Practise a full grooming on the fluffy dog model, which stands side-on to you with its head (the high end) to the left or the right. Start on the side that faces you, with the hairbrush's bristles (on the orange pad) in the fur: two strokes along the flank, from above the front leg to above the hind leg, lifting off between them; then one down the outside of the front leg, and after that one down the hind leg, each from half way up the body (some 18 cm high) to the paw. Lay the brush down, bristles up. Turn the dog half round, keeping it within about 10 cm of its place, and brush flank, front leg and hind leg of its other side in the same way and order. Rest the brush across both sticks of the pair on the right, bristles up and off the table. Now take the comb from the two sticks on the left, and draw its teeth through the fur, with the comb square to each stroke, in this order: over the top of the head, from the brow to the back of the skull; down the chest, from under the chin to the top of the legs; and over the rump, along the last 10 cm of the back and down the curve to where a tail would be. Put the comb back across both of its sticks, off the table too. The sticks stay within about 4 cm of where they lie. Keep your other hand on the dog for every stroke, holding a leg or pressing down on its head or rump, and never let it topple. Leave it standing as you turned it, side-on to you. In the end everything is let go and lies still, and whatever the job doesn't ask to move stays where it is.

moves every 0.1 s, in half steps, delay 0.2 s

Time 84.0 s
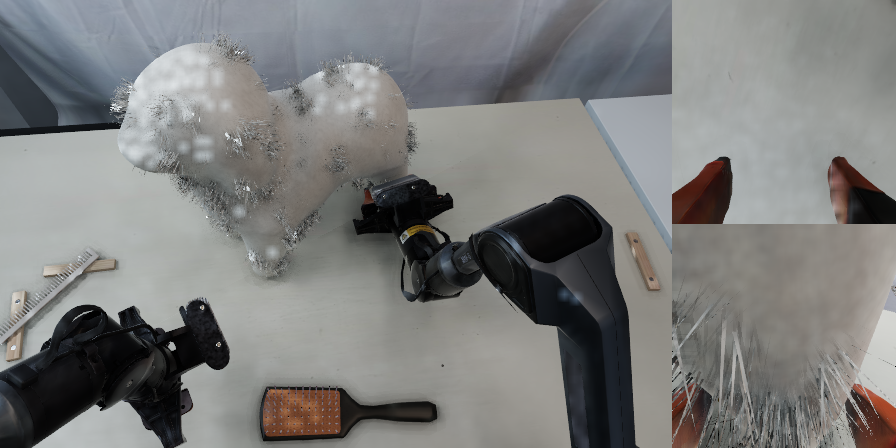C556 R530664385477529593595485528069 L454656296495598520545520413051

R437494527504446501490
R436494525502446498490
R430492520502446500490
R427490516504446501490
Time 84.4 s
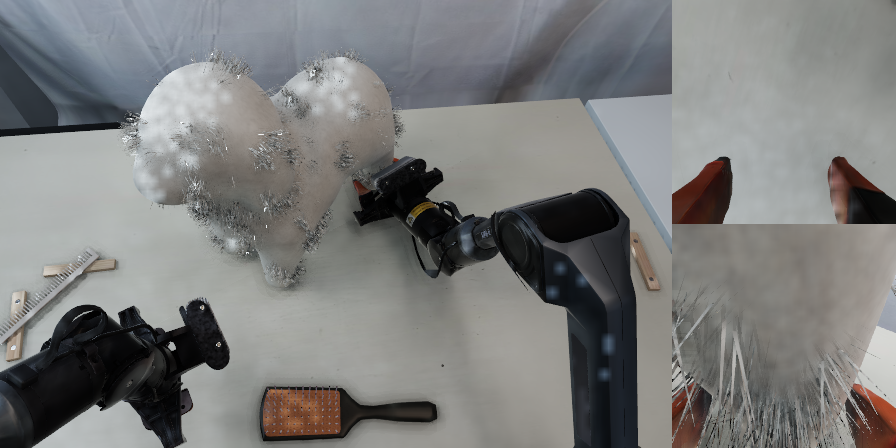C556 R524664392454529584584485552069 L454656296495598520545520413051

R422492509502446500490
R418494506502446500490
R415494500502444500490
R412494495502442500490
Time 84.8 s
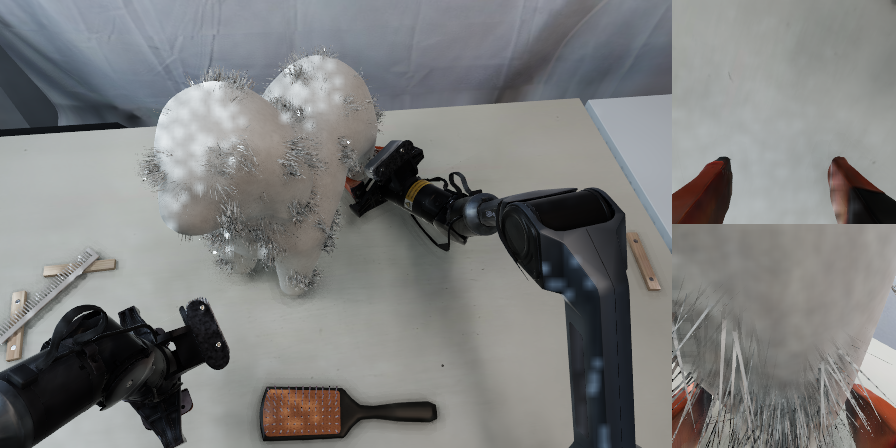C556 R515664397434529569568485572069 L454656296495598520545520413051

R407492486500438502490
R400492477500436502490
R403492470499438504490
R408492464499442504490
